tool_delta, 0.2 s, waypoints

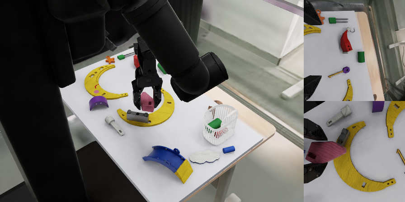R -10 791 834, -1 100 -1, 98 2 21, 51. L -158 721 1126, 53 82 22, 38 0 -92, 107. Camera 898, 0 68 73, 100 0 0

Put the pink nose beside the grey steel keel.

R521525500497500464459 L500501500500500500501
